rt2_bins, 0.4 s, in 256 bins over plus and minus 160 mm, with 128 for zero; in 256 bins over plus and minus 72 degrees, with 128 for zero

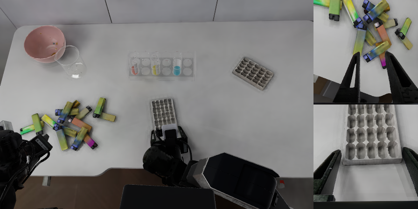R 282 -3 16, 85 15 -51, 17 -99 0, 78. L 209 342 140, 69 4 -72, 44 -81 38, 29. Camera 8 -15 868, 40 5 -92, 3 -100 -4

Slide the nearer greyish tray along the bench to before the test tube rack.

0 127 133 129 129 125 126 0 143 129 128 111 139 146 177
